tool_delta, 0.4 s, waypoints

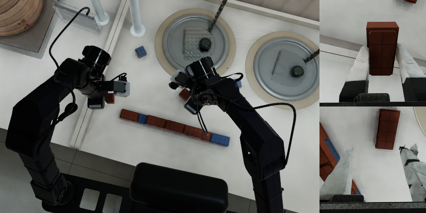R 106 886 229, -20 96 18, 60 -2 80, 53. L -182 885 231, 13 99 -1, 1 -1 -100, 31. Camera 967, 0 97 22, 100 0 0

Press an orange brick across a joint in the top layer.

R504515533500500508501 L585547528496500530488
